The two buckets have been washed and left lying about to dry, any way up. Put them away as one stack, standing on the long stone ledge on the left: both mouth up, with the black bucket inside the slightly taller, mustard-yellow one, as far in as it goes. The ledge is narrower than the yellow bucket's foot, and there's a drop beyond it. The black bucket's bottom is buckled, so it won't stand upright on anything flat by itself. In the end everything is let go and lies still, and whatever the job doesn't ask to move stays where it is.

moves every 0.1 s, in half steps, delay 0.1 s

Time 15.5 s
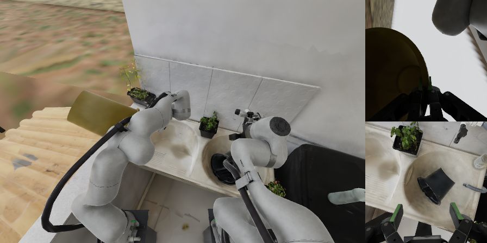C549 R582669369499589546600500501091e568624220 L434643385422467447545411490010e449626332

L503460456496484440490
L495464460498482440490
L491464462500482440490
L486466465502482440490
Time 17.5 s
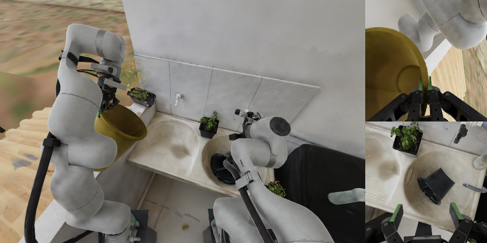C549 R582669369499589546600500501091e568624220 L413615358481562424434435462010e420603312

L469498520533472458490
L470502528536470462490
L470506532538468463490
L468510536538466465491
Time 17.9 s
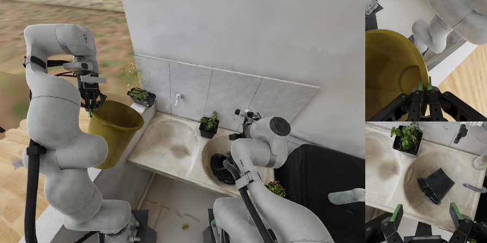C549 R582669369499589546600500501091e568624220 L404614358510574433430458443010e412601307

L470514538538464467491
L471516540540462469491
L471518544540460471491
L471522548540460473491
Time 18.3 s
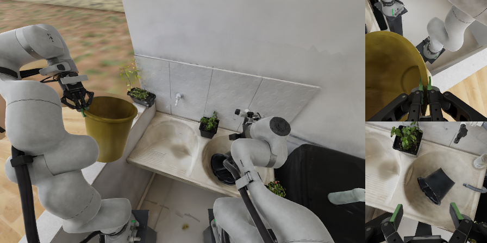C549 R582669369499589546600500501091e568624220 L396616361532580449436478426009e407600302

L471524550540458475491
L474526556543458477491
L474528560543456477491
L476530562543456477491
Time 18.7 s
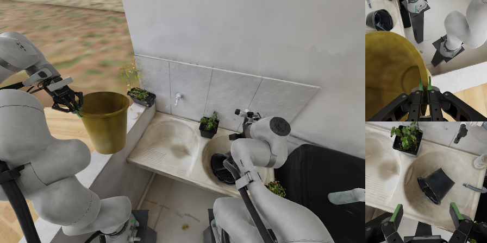C549 R582669369499589546600500501091e568624220 L388620365547582467448495414009e405598294

L480528559541458479491
L489520553535464484491
L501516546529472486491
L509510542525478490491
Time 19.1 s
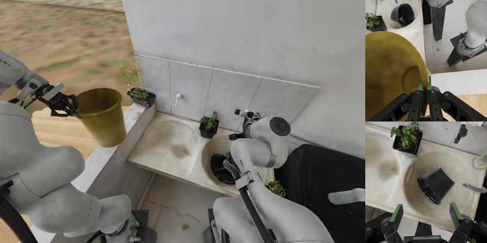C549 R582669369499589546600500501091e568624220 L381628370558581491466514407010e406597285

L511506541521482491491
L511502541520484493491
L509498542520484493491
L507494542520486493491
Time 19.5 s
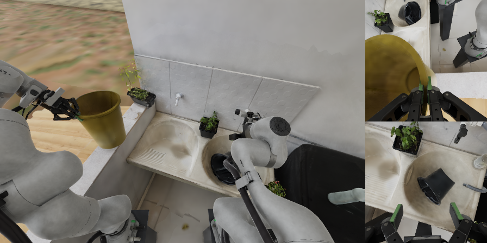C549 R582669369499589546600500501091e568624220 L380633371560580498472519406010e407596281

L505492540520486495491
L505490540520486495491
L505486538518488495491
L507480538518490495491
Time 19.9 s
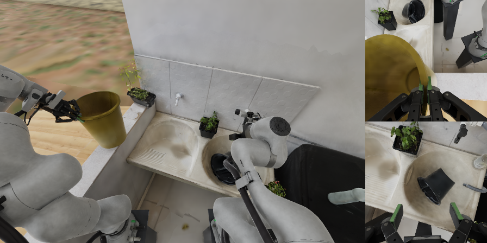C549 R582669369499589546600500501091e568624220 L380636372561579502476521405010e407596279

L506476536516492495491
L506474536516492497491
L507472538516492497491
L505472538516494497491
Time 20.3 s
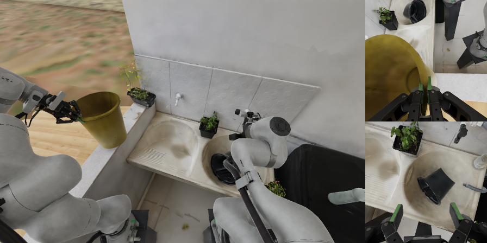C549 R582669369499589546600500501091e568624220 L380637372562578503477522405010e408596278

L507470538516494497491
L504474530512494497491
L503482520508496499491
L501488512
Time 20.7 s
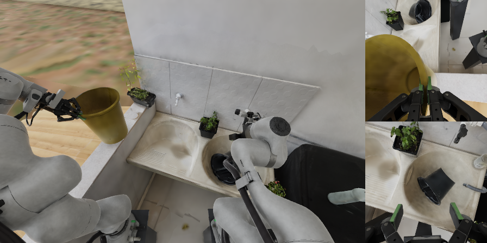C549 R582669369499589546600500501091e568624220 L381635376563577509479528406010e408596277

L500494506
L500498504
hold
hold
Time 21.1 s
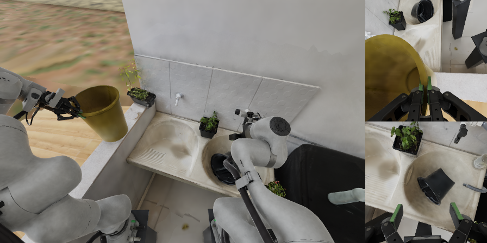C549 R582669369499589546600500501091e568624220 L381633376563577511480529407010e408596277

hold
hold
hold
L496520502
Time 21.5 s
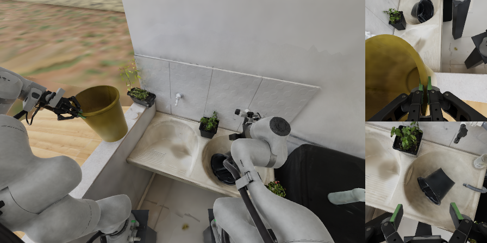C549 R582669369499589546600500501091e568624220 L381633377563577511480529406010e408596277

L496536502500500502491
L496542500
L498548498502502502491
L499546492
L499544490502504504491
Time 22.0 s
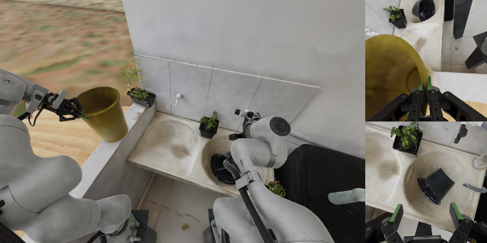C549 R582669369499589546600500501091e568624220 L380637378563577512482529406010e408596277

L501540488502504504491
L501532486502506506491
L501530484502506506491
L501530482502506506491
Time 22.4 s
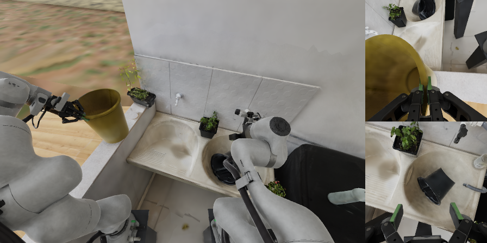C549 R582669369499589546600500501091e568624220 L380641379563577512482529406010e408596277

L501530482502504504491
L503528480502504504491
L503522480502506504491
L503516480502506504491
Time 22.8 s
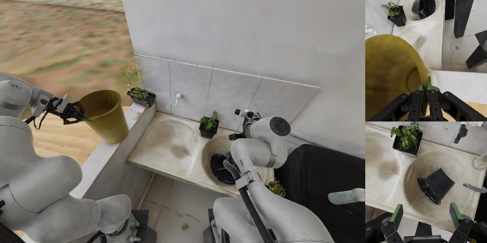C549 R582669369499589546600500501091e568624220 L380644379563577512483529406010e408596277

L503512480502506504491
L503512480502506506491
L503512480502506506491
L503510484502504504491
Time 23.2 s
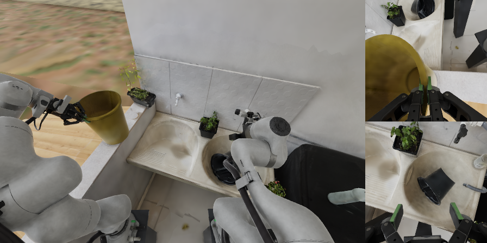C549 R582669369499589546600500501091e568624220 L380645379562578512481529406010e408596276

L503506488
L504504494
hold
hold
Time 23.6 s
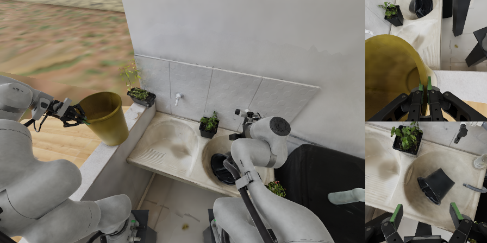C549 R582669369499589546600500501091e568624220 L380646376561578512480530407010e409596274

L500500504
L498498504
L498498504
L498498504
L498498504
L498498504
L498498504
L498498504
L498498504
L496498502
L496498502
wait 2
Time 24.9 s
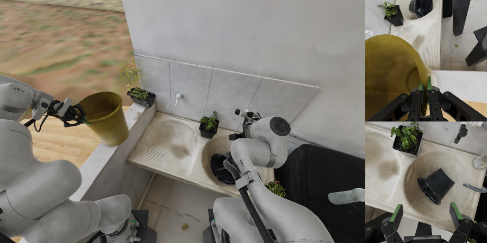C549 R582669369499589546600500501091e568624220 L380646377561578512479530407010e409596274

hold
hold
hold
hold
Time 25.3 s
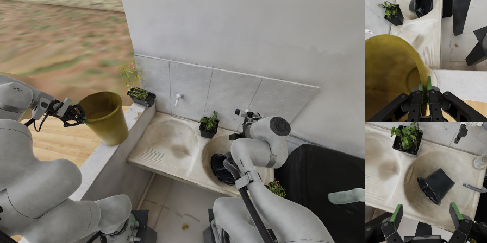C549 R582669369499589546600500501091e568624220 L380646377561578512480530407010e409596275

hold
L504502498
L504504498
L502504498500500500540
L502504498500500500540
L502502498500500500540
L502506496500500498537
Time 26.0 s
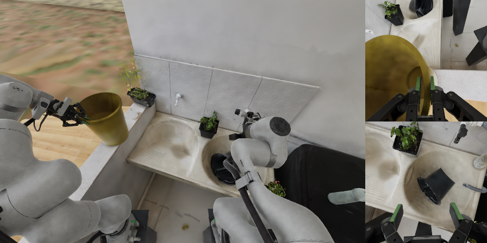C549 R582669369499589546600500501091e568624220 L380645377561579512479530407024e409596275

L498488494498500498528
L491470493498500498519
L483442491498500498510
L478422493
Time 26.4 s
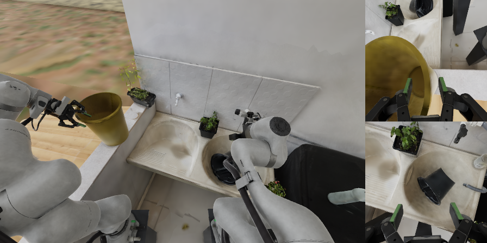C549 R582669369499589546600500501091e568624220 L379642377561579512479531407056e409596275

L480436499
R504500498 L511446507490494497500
R508498493 L543456513484490495500
R511498491 L563458516480488493500
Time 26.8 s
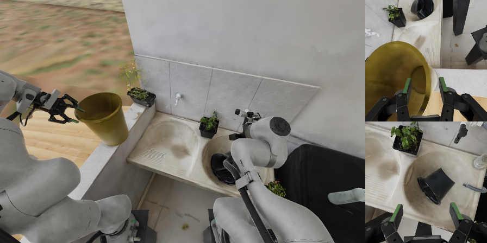C549 R582669369499589546600500501091e568624220 L378632375561579513481530407057e408596275

R521496485500496500500 L581468515478486493500
R531494478 L591478512478484493500
R538492471500494498500 L599486507476482494500
R534492472500494498500 L580492503482486495500
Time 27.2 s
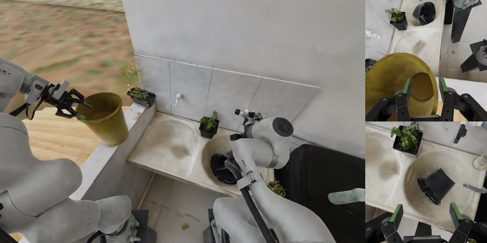C549 R583668368498588547600501502091e569624219 L387627377562578509486523404057e409596276

R540490465500494498500 L582502499482486495500
R545488461498492498500 L586508498482484493500
R553488456498492496500 L598514501480480493500
R546488463498492496500 L582516503484484493500
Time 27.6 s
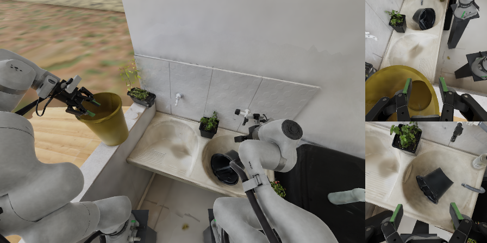C549 R588668365496588547600502505091e569627217 L400624378563578505493512401057e411596274

R549486459500492496500 L584522504484482495500
R553486454500490496500 L587528506484480495500
R563484450498490498500 L597532508482478493500
R553486456498492498500 L582530505484482495500
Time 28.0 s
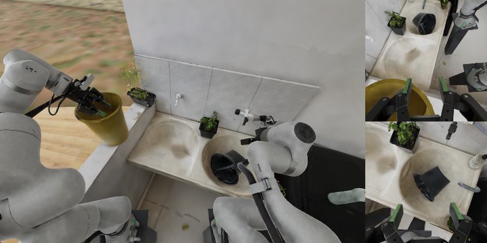C549 R594666361495588547600501509091e569630215 L412625379564577502500503400057e413596271

R555486454498492498500 L582534503484482495500
R557486452498490498500 L582540505484480495500
R565486446498488498500 L591544506482478495500
R555486454500490498500 L576542503484482495500
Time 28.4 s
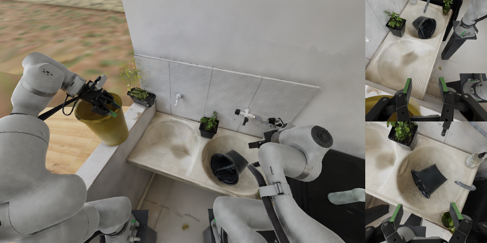C549 R602665355493588546599502512091e569632213 L424628380565576500507494400057e414596269

R555486452500490498500 L578544503484482495500
R557486450500490496500 L578548503482480495500
R563486446498488496500 L586554504480478495500
R553488454498490498500 L572548503484482497500
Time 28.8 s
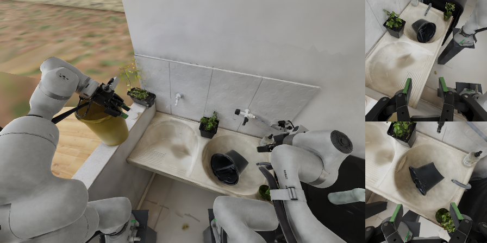C549 R610663350491588546599501517091e569634212 L436633381566575498513486402057e416597268

R553488454498490498500 L574550501484482497500
R555488452498490498500 L576552501484480495500
R561488450498488498500 L584558502482478495500
R549488457498490498500 L570552501484480497500
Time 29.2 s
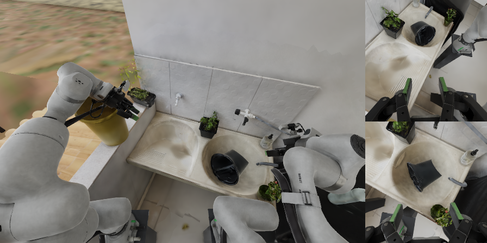C549 R617661345489588546598501521091e570636211 L447638381568573496519477405057e417597267

R547488459498490498500 L570554499484480497500
R547490459498490498500 L572556499484478497500
R551490456498490498500 L580560501482478497500
R544492463498492498500 L564554500484480497500
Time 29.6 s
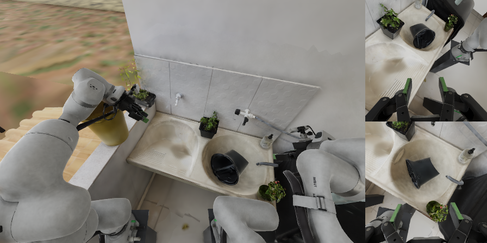C549 R623660340488588546597501525091e571636211 L458644382569572495525469408057e418597266

R538492467498492498500 L566556498484480497500
R534494470498492498500 L568560499482478497500
R536494470498492498500 L576566501480476497500
R530494474496492500500 L562558500484480497500
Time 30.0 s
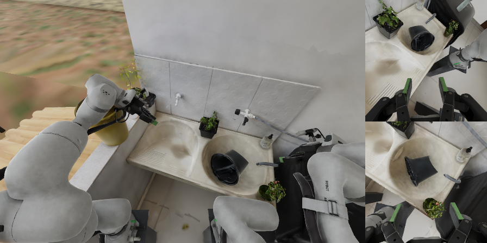C549 R628659336487588546596500527091e572637211 L468650382571570494532461413057e419597266

R527496478496494500500 L564562502484480497500
R521496485496494500500 L564564504482480497500
R521498487496494498500 L573570505480478497500
R517498489496494498500 L560564504482480497500
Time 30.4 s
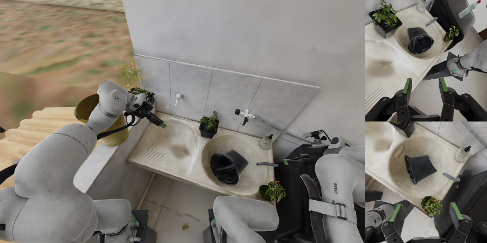C549 R631658333486588546596501528091e572637211 L478656381572569494537454419057e420597267

R513498491496496498500 L562566504482480497500
R510498495 L562568504482478497500
R508500495 L571574505480476497500
R508500495 L556566504482480499500
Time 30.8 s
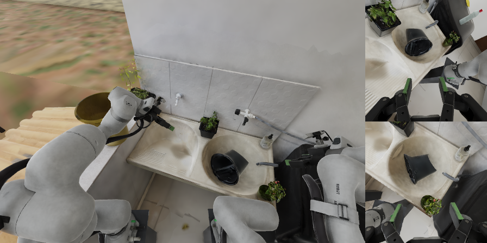C549 R632658332486588546596500529091e573637211 L489663381574567494542447426057e421597269

R508500495 L558568502482480499500
R508500497 L560570504480478499500
R506498500 L568576503480476497500
R502500500 L554568502482480499500
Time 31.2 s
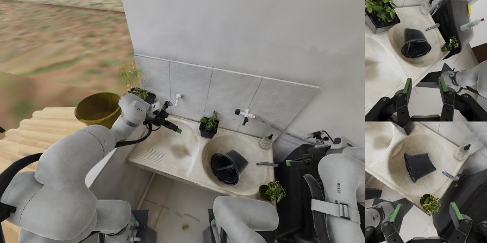C549 R633658332486589544596500530091e573636211 L499670381575565495547441434057e422596272

L556570500482480499500
L556572500480478499500
L564576500480476499500
L552568499482480501500
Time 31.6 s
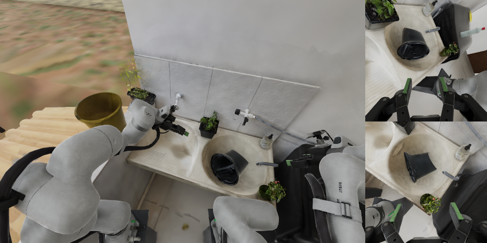C549 R633658332486589544595500530091e574636211 L509677381577564495551435444057e423596277

L554570498482478501500
L556572500480476499500
L564578500480474499500
L550570499482478501500
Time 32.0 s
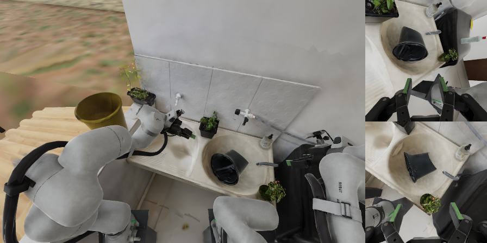C549 R633658332486589544595500530091e574636211 L518684380578563497554430454057e425596282

L552572499482478501500
L554570500482476501500
L564574500480474499500
L554564500484480501500
